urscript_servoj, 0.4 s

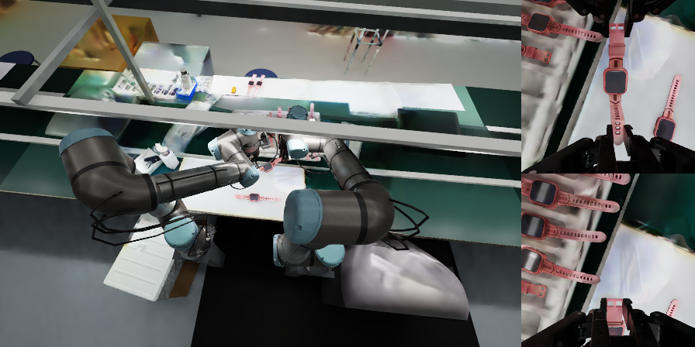R joints 95 -89 119 -119 -86 -106, 426 -89 132, -3 8 -100, -93 -36 0, 24. L joints 41 -95 127 -126 -92 -160, 372 49 132, 3 -8 -100, -93 -37 0, 18. Camera -159 -21 1058, 47 3 -88, 10 -99 2
servoj([1.6577, -1.5546, 2.0768, -2.0702, -1.4930, -1.8571]) # right
rq_move(184) # right
servoj([0.7238, -1.6591, 2.2079, -2.1987, -1.5973, -2.7947]) # left
rq_move(204) # left

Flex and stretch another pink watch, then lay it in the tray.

servoj([1.6621, -1.5219, 1.9819, -2.0176, -1.5227, -1.9370]) # right
rq_move(255) # right
servoj([0.7488, -1.6805, 2.1540, -2.0961, -1.5904, -2.8487]) # left
rq_move(255) # left
